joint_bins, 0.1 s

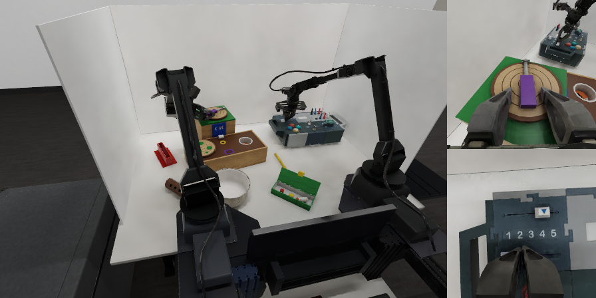R joints 9 33 -4 -9 42 20, 545 -228 101, 34 -3 -94, -9 -100 0, 0. L joints 8 33 5 -85 63 123, 534 193 189, 44 -82 -36, -88 -47 0, 46. Camera -402 323 664, 79 -17 -59, -21 -98 0

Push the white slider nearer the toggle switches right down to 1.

128 128 128 128 128 128 0 128 128 128 128 128 128 171
